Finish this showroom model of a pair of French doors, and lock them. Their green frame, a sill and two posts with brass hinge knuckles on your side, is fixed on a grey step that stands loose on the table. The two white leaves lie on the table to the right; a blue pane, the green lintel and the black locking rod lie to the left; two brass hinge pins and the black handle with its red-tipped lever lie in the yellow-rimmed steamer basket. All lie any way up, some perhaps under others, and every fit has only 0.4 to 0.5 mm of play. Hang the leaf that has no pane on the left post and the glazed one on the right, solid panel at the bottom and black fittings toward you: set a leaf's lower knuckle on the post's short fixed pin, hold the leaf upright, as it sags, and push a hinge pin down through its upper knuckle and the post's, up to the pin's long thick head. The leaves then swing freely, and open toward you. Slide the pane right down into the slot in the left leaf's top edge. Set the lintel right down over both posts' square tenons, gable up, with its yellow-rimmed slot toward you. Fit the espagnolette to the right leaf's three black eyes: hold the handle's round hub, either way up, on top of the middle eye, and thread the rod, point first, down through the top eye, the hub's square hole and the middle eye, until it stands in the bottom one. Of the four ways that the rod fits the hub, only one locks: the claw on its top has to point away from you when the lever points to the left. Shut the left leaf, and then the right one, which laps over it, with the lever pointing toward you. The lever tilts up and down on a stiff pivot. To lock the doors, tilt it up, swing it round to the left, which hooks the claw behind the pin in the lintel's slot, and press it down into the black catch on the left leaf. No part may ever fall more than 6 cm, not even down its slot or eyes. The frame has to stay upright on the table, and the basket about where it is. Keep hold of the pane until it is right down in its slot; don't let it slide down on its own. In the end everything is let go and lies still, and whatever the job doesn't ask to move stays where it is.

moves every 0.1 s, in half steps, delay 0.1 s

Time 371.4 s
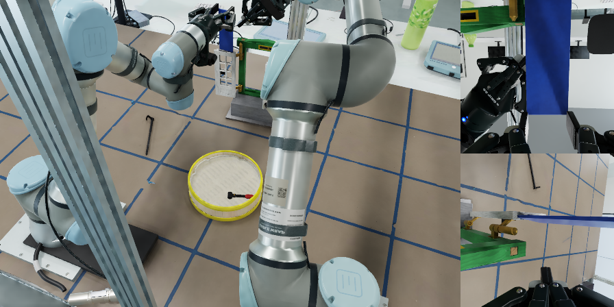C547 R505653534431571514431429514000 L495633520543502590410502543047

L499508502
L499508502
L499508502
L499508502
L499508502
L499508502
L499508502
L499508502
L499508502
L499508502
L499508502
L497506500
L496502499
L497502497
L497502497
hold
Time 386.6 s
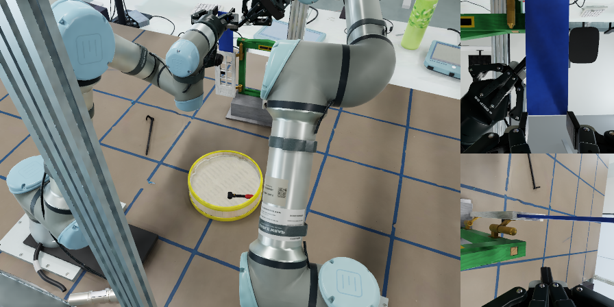C547 R505653534431571514431429514000 L495634520531509595405502530047

L498552499
L498560499
L498564499
L498564499
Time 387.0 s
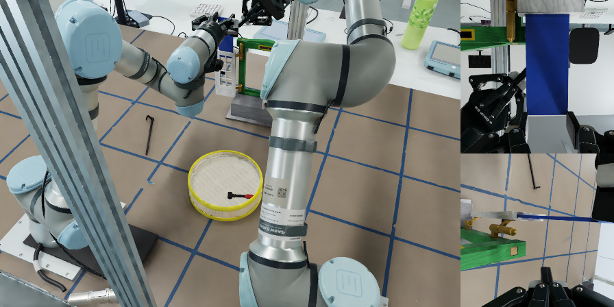C547 R505653534431571514431429514000 L495639520531509595405502531047

L498566499
L498566499
L498566499
L498566499
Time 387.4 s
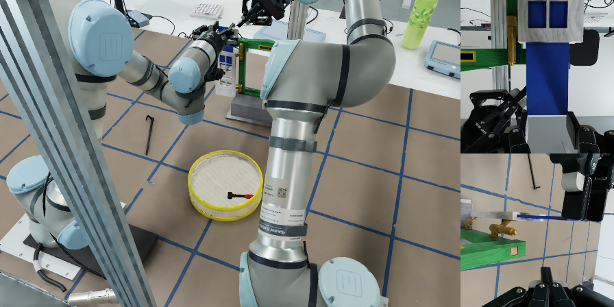C547 R505653534431571514431429514000 L495647520531509595405502531047

L500566500
L500562500
L498560499
L498556499
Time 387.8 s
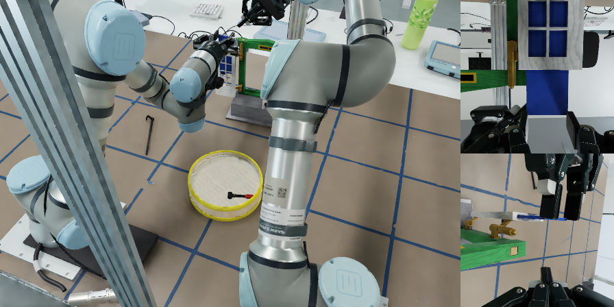C547 R505653534431571514431429514000 L495654520531509595405502530047

L498552499
L498546499
L498542499
L498536499
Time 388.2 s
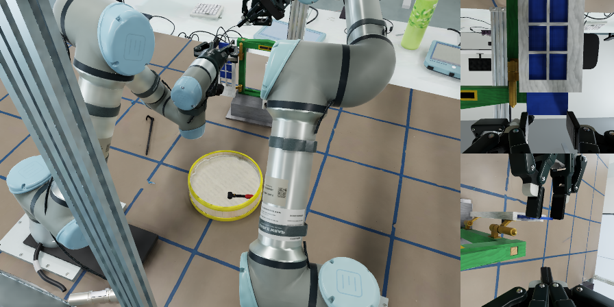C547 R505653534431571514431429514000 L495660520531509595405502531047

L498530499
L498524499
L500520500
L500516500
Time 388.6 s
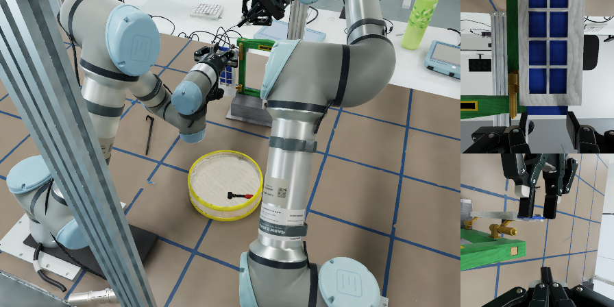C547 R505653534431571514431429514000 L495664520531509595405502531047

L500510500
L498506499
hold
hold
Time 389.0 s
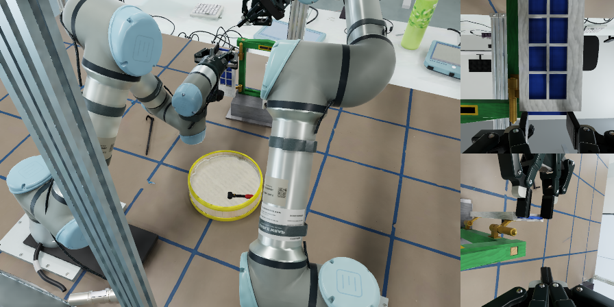C547 R505653534431571514431429514000 L495665520531509595405502531047

hold
L498502499500500500514
L500502500500500500510
L500502500500500500510
L500502500500500500510
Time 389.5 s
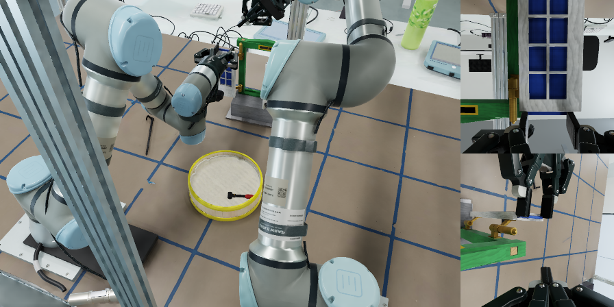C547 R505653534431571514431429514000 L495665520531509595405502531047

L500502500500500500509
hold
hold
hold
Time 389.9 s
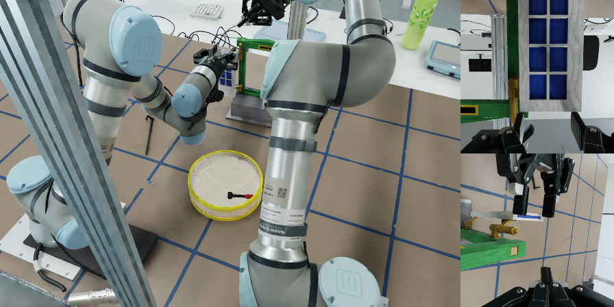C547 R505653534431571514431429514000 L495665520531508595405502531056

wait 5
R500498484510490495523 L498486493
R501498469518478492523 L496470486
R500496439536456484523 L486458456496498502500
R499490416550438477523 L476444428492498501500
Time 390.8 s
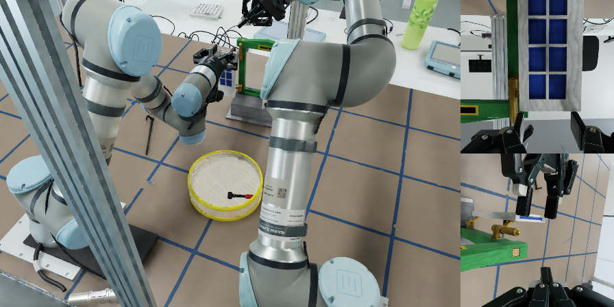C547 R505653533431571513429430509007 L495665519531509595405502531056

R500490388565418472509 L449470418469496505500
R500488370576402468500 L425498418448494508500
R501488354581390465500 L405534435430492510500
R502488347584382465500 L390560449419492511500
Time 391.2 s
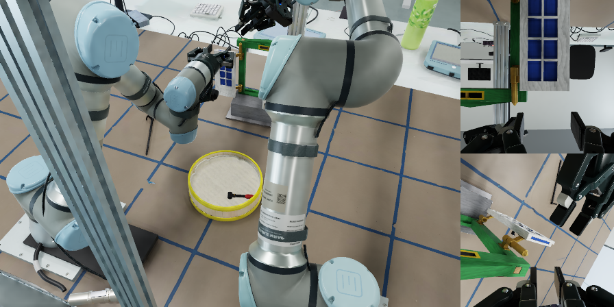C547 R505652521435575511426440470023 L490661511529520594404503529056

R500490343584376465500 L381578462412490513500
R501494341583372466500 L380590469409490513500
R501502341580370467500 L379594477407488512500
R501510341577368467500 L380596479406488513500
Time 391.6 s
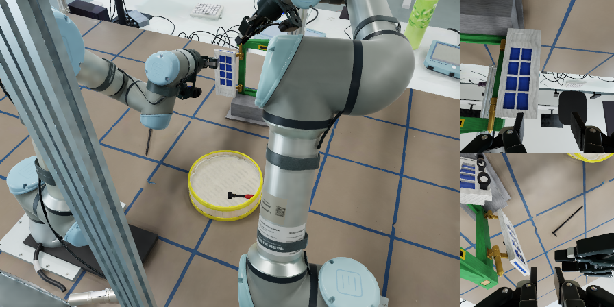C547 R505651502442581507448470420023 L477670506524553581403507524056

R503522343576366468500 L381596481406488513500
R501532344573364468500 L383592485407488512500
R502544347569362470500 L383590485406490510500
R502554350566360470500 L384590486406490510500
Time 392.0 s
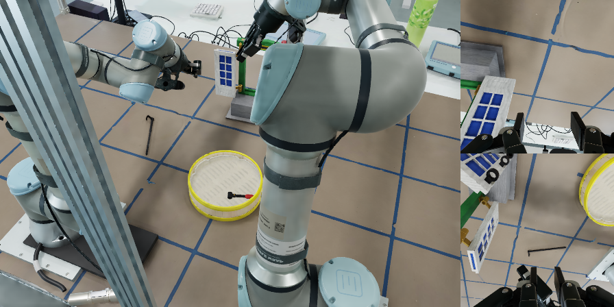C547 R505653484451587504498504400023 L463683504516582555402509516056

R502566355562358472500 L386588487406490510500
R502574361559356472500 L387588486407490512500
R503582367555354474500 L389590487407490512500
R502590371554354475500 L390592489407490512500
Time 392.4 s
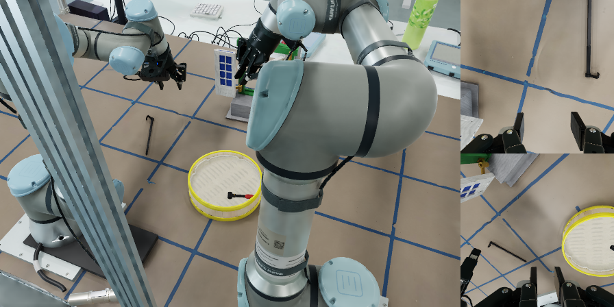C547 R505660466460592502555526420023 L449695503510598519401508508056

R503596375550352477500 L397594490407490512500
R502600379547352477500 L402594491409490513500
R502604382544350477500 L416590493417490512500
R502606382540350476500 L430584495424492511500
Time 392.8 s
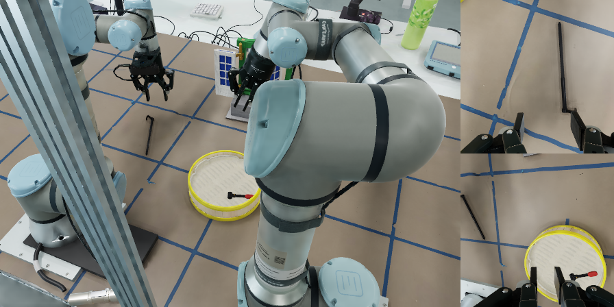C547 R506672451469595500592530473023 L436706501504598481400505502056

R503608385537348476500 L450572496442494508500
R503608385534348477500 L470562498458494506500
R503610388530348478500 L482544500473496503500
R503610388527346478500 L492526501485498502500
